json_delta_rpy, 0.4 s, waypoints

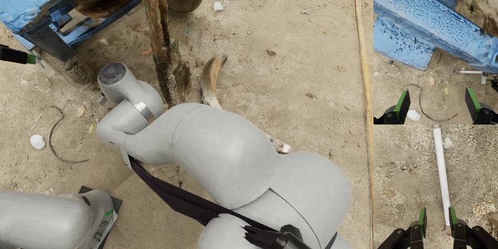R 363 263 78, 0 4 -100, 99 -15 -1, 39. L 348 521 391, 48 0 -88, 2 -100 1, 88. Camera 164 -6 838, 31 10 -95, 33 -95 0

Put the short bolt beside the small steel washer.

{"right": {"position": {"x": -53.5, "y": -48.6, "z": 23.7}, "rotation": {"roll": -11.1, "pitch": 1.0, "yaw": -17.0}}}
